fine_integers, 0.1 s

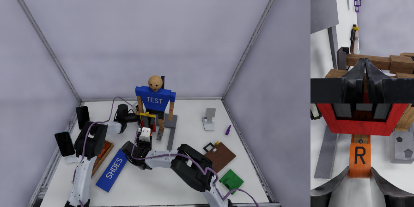R 363 25 64, 93 -22 -30, -23 -97 1, 31. L 480 -3 112, 25 -96 -12, 0 -12 99, 0. Camera -79 -18 836, 69 -1 -72, -2 -100 0
36306,2477,6374,24056,-2697,17651,3085,47979,-298,11208,16834,1853,2172,0

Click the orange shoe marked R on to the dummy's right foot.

37232,2342,6689,23867,-2932,17698,0,47509,-242,11068,16882,1846,1893,0
